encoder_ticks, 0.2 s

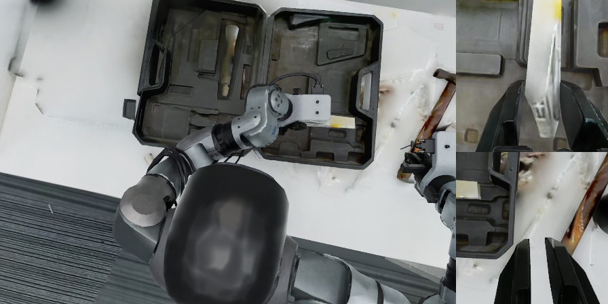R joints 12 -85 -44 -15 82 70 16, 245 -300 149, 54 13 -83, 22 -98 -1, 11. L joints -61 -1 -37 3 31 75 -69, 282 -94 62, 14 -57 -81, -98 -21 -3, 29. Camera 95 22 797, 10 3 -99, 27 -96 -1
2189,1084,1551,1873,2976,2847,2225,11,1354,2040,1621,2080,2400,2896,1263,29

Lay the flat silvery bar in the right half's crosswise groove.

2189,1084,1551,1873,2976,2847,2225,10,1351,2024,1626,2093,2396,2898,1268,0
